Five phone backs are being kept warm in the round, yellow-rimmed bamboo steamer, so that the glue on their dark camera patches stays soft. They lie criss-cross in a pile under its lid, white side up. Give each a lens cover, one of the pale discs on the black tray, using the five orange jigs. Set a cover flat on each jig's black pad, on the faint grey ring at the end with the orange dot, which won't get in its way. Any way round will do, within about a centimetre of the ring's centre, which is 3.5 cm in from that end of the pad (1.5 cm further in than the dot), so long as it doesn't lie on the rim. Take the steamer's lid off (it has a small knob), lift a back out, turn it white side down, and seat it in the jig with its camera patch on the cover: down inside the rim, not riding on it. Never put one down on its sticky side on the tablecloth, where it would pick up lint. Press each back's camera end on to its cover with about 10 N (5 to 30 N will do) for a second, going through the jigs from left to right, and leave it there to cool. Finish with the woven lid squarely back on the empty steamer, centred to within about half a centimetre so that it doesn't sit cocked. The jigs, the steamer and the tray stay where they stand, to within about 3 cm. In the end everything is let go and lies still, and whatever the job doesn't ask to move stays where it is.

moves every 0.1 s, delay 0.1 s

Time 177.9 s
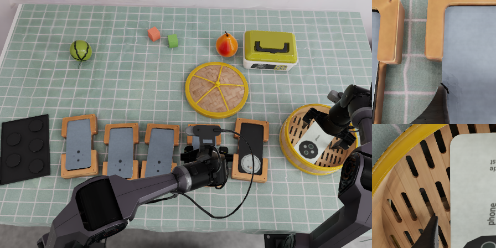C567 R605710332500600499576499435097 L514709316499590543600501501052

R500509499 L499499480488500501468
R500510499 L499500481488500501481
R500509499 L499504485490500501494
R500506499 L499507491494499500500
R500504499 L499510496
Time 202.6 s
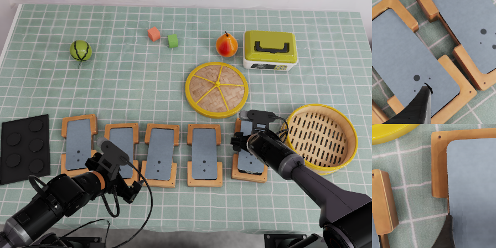C567 R551706324509592539599497486073 L461688297530586541581500441095

R505509499
R504507499
R503505498
R502505498
R502505498
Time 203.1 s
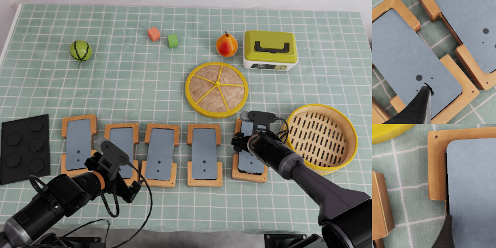C567 R552708324509592539599497485073 L461688297529586541581501441095

R502504498
R502503498
R501502499
hold
hold
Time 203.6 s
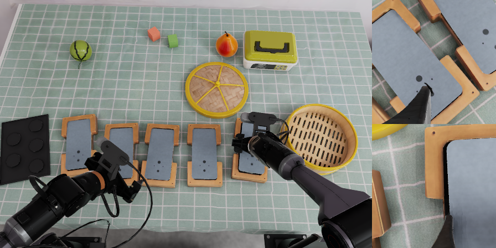C567 R552709324509592538599497485073 L461688297530586542581501441095

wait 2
R499501500
R498502500
R497503500
R496503500
R497502500
R497501500
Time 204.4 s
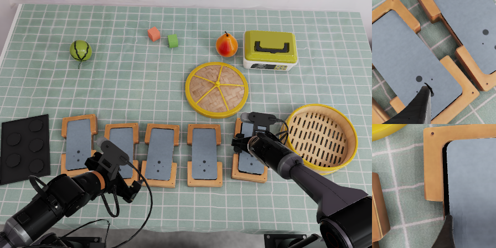C567 R552710324509592538599497484073 L461688297530586542581501441095

R497500500
R498500500
R498500500
R498500500
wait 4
R499499500500499500490
R498500500
R498500500500498500490
R498499500
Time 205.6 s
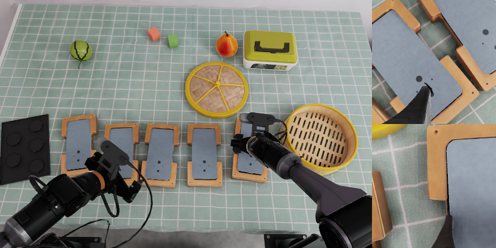C567 R551710324509592538599497485073 L461688297530586542581501441095

hold
hold
hold
hold
hold
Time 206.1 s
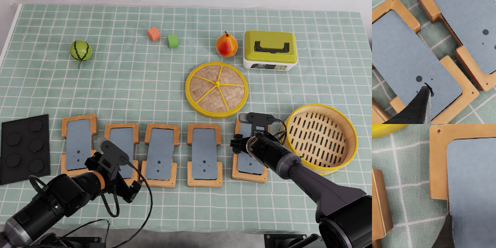C567 R551710324509592538599496486073 L461688297530586542581501441095

hold
R499500500500500500514
R500500501500500500513
R500499501500500500509
hold
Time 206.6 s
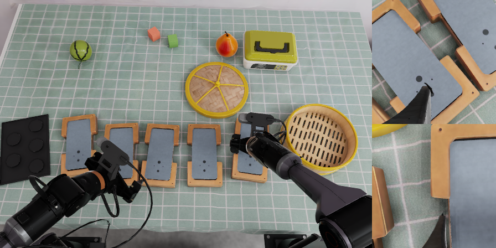C567 R551710324508592538599496487084 L461688297530586542581501441095

hold
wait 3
R500493499
R500487498
R500488486494500501460
R499492474489500502460
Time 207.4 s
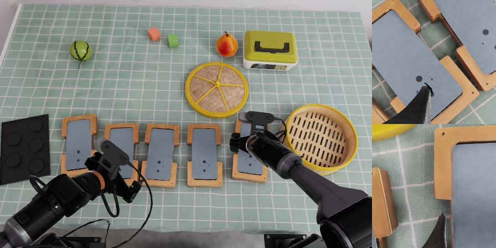C567 R551707324508592538599497487071 L461688297530586542581501441095

R499496476490500502460
R499498476491500502468
R499499478492499501481
R499499482493499501493
R500503484494500501500
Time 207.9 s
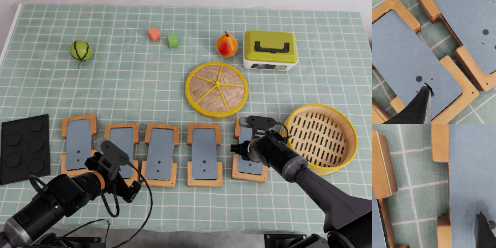C567 R550706316505596526599498488021 L461688297530586542581501441095

R501506486495500501500
R501508490497500500500
R502511491
R502510494
R502511496
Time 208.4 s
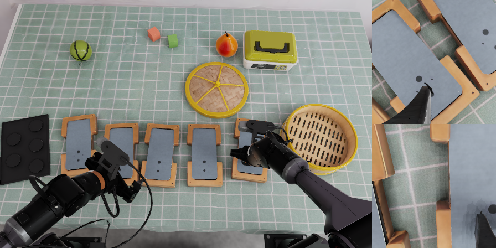C567 R549708312504598522599499488021 L461688297530586542581501441095

R502512497
R503513496
R503511496
R503509497
R503509497
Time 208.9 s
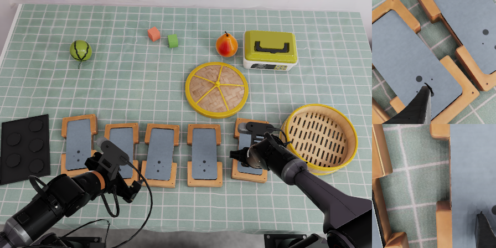C567 R549710312503597522599499488021 L461688297530586542581501441095

R503509497
R503509497
R503508497
R503508496
R502509497
R503509497
R503509496
R503508497
R503508497
R503508497
R502508496
R502509496
R503509497
R503508497
R503501497
R503493497
R500485503499499499500
R497477511501498500500
R492480523503495500500
R490487531504494500500
R489493536504493500500
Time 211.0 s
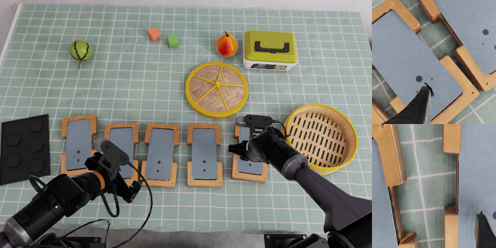C567 R546703318502597525600500493021 L461688297530586542581501441095

R489497538503493500500
R488497539504492500500
R488497540504492501500
R488497540505492501521
R487497541505493501521
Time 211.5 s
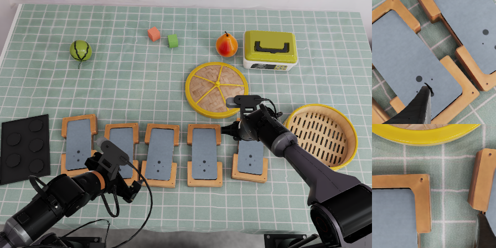C567 R542702332499596529600500504025 L461688297530586542581501441095

R487496541506493501512
R487496542506493501500
R487496542506492501500
R487496542505492501500
R487496542505492501500
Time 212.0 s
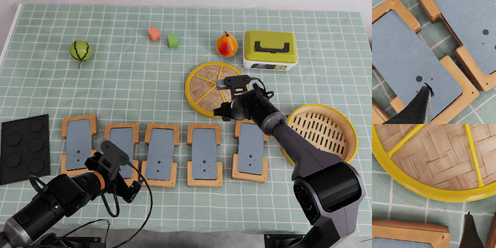C567 R535701351494593536599500516041 L461688297530586542581501441095

R488496541505493501500
R489497538504493501500
R490497534504494500500
R494498525502495500500
R496498520502496500500
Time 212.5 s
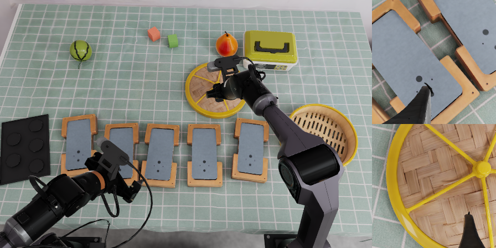C567 R529700367488590542596500527041 L461688297530586542581501441095

R497499518501497500500
R497499517501497500500
R498499514501498500500
R500499510
R500500508501499500500
